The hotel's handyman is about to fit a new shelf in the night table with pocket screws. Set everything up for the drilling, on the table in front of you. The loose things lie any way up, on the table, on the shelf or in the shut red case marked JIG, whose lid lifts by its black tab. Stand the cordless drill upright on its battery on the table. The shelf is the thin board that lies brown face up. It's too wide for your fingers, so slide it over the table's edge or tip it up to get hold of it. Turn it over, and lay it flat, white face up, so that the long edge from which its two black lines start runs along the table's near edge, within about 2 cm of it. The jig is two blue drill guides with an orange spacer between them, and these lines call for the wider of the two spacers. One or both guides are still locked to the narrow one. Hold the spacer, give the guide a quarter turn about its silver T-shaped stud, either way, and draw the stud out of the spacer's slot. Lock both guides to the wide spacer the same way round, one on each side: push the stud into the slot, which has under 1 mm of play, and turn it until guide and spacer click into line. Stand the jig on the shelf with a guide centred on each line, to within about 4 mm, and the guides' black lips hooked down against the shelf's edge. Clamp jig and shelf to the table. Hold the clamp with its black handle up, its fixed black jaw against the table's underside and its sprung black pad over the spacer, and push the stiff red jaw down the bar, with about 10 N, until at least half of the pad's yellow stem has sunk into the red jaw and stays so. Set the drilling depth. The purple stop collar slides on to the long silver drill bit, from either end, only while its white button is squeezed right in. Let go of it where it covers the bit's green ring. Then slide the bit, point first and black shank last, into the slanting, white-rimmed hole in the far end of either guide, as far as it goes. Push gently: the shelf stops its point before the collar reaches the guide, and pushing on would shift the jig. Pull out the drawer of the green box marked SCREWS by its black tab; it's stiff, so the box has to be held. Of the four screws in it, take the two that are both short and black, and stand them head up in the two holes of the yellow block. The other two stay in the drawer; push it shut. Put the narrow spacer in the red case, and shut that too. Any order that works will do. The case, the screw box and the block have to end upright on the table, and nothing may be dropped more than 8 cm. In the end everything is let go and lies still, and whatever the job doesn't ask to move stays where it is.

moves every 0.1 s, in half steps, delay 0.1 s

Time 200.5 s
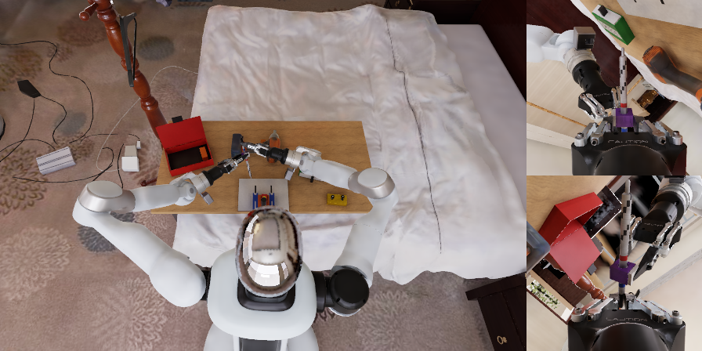C559 R472759444404484523494432427010e590721367 L480768436580498561457568559031e376704346

L500500500500500500526
L500500500500500500526
L500500500500500500523
L500500500500500500507
hold
hold
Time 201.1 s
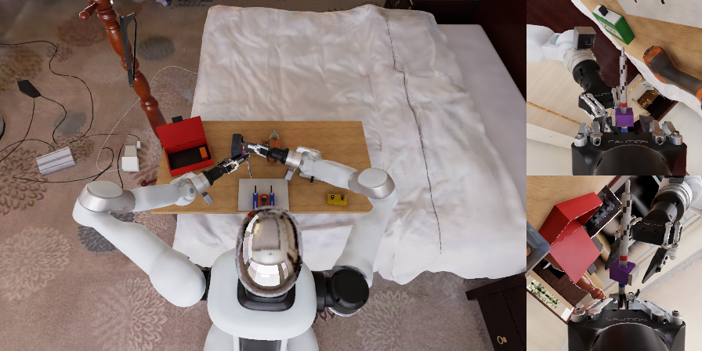C559 R473759444404484523494432427010e590721366 L480768436580498561457568559055e375704345

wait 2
L475500482
L447502461
L460504471
L489502489
L506498496
L504502496
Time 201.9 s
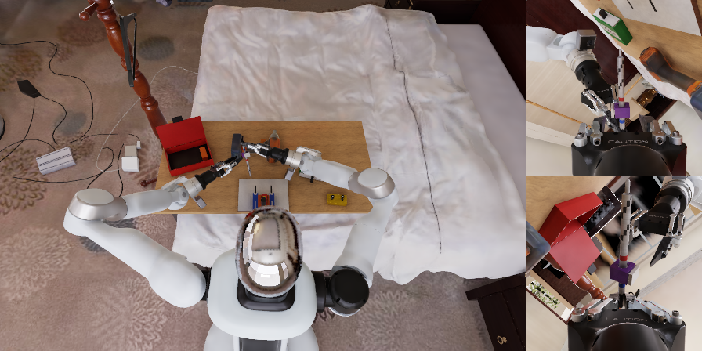C559 R473759444404484523494432427010e591721366 L473768432579498561456568559055e371703339

L504502496
hold
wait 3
R511526509491516481491 L470486526500506524495
R521552519481534463491 L437468552501510548495
R525550512479538459491 L407442584510508557490
